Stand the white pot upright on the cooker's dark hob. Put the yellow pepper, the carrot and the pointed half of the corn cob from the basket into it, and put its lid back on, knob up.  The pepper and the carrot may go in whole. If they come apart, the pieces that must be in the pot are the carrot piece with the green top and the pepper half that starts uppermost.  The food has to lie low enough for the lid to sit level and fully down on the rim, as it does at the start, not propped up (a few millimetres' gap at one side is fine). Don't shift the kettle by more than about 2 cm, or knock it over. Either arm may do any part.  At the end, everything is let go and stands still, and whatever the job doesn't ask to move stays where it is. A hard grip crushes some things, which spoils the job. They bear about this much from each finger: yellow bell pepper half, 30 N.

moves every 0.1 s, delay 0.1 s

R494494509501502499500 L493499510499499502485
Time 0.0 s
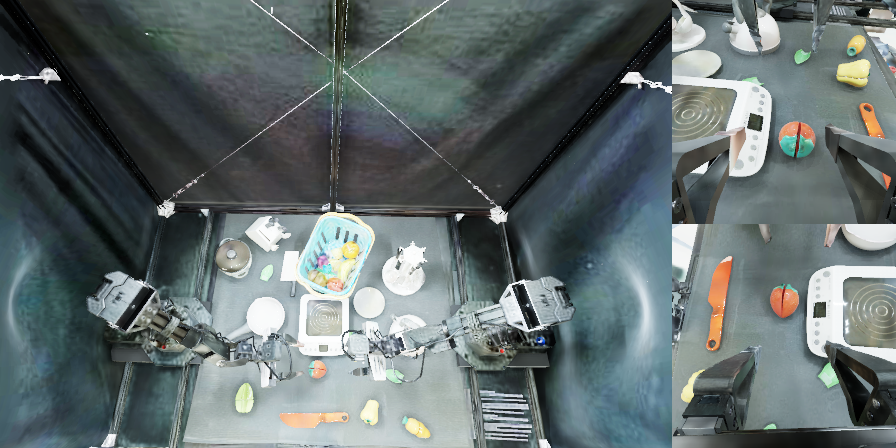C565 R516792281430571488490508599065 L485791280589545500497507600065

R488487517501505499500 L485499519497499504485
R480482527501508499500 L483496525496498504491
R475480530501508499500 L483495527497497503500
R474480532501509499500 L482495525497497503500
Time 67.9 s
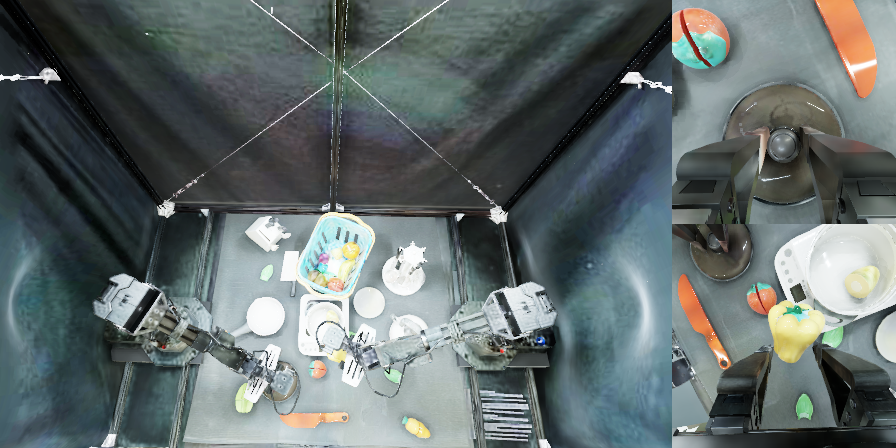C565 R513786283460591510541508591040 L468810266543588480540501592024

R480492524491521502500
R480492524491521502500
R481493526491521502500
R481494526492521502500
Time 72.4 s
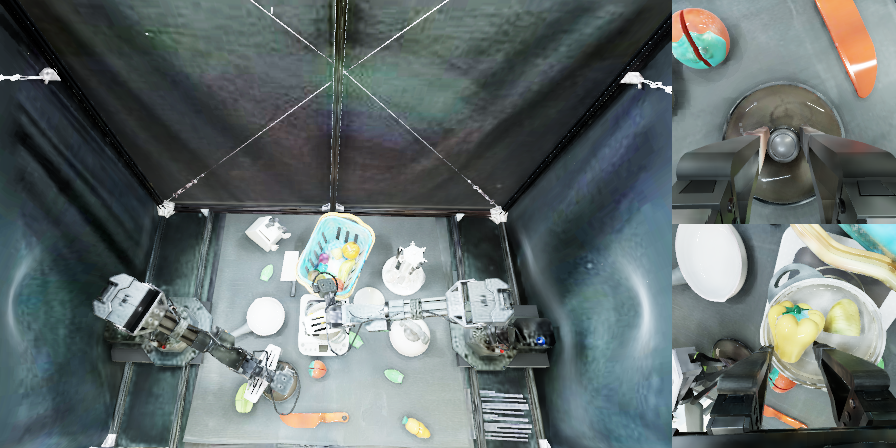C565 R495795302465593509590532529040 L468810266543588480540501592024

R504513500500500499500
R504513499
R504513500
R504514500
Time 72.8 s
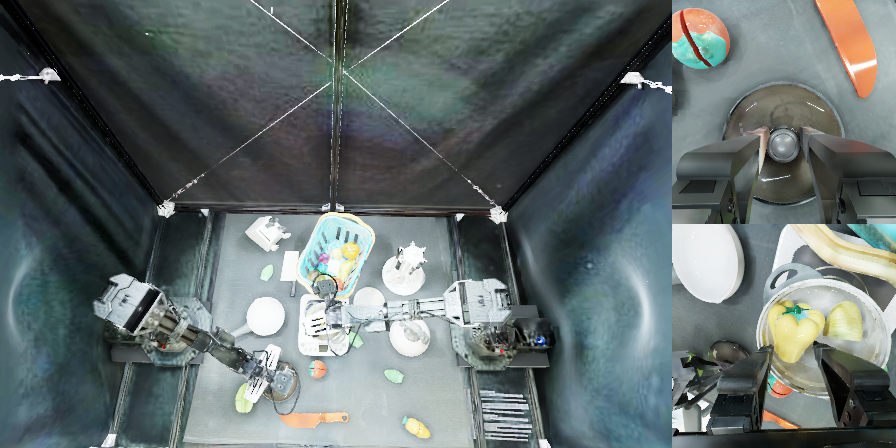C565 R495798302464593509590532529040 L468810266543588480540501592024

R505514500
R505514500
R505510500
R505508500
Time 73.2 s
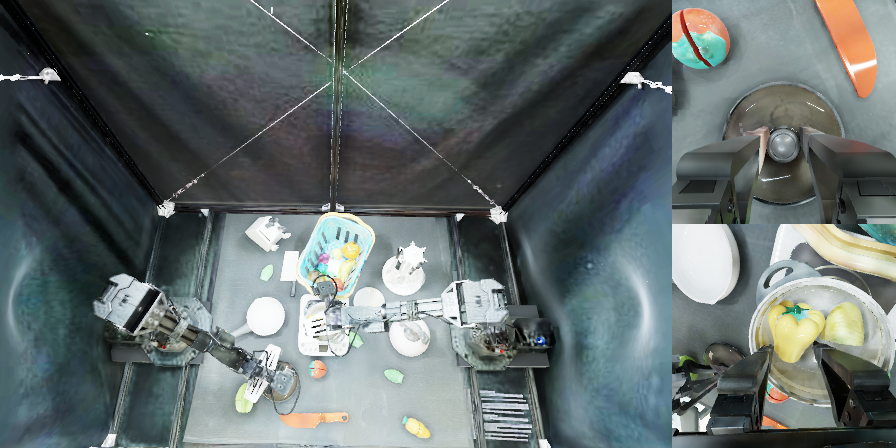C565 R495801302464593509590532530040 L468810266543588480540501592024

R504506500
R505506500
R503503500
R500500500500500500500
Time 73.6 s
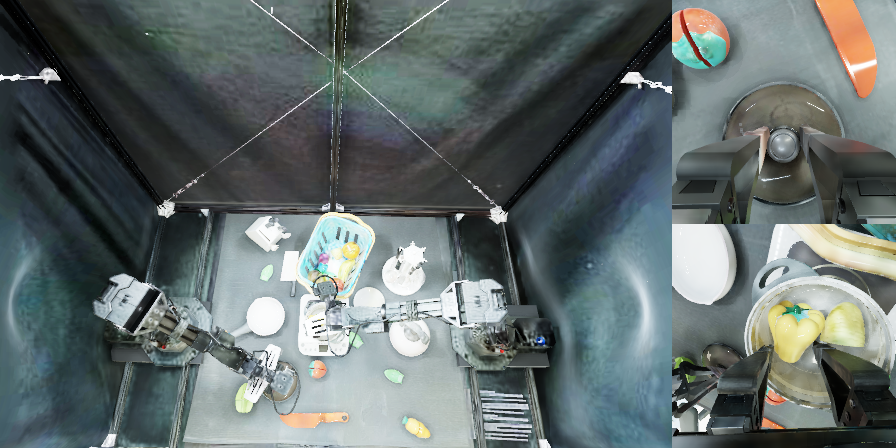C565 R496802302464593509590532529039 L468810266543588480540501592024

R500500500
hold
R501499500
R501498500
R501497500
R502498500
R502497500500500500514
R501498500500500500508
R501498500
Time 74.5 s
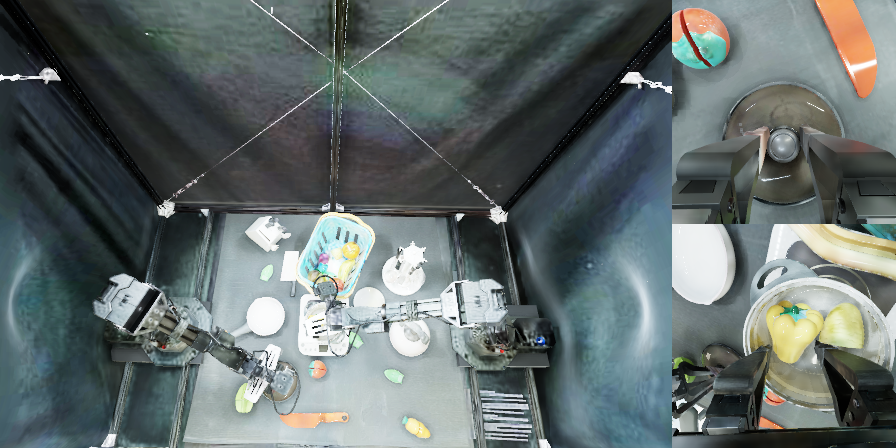C565 R496802302465593509590532529046 L468810266543588480540501592024

R500497499
R500497499
R500497499
R500497499
R499497499
R502487498
R504476498
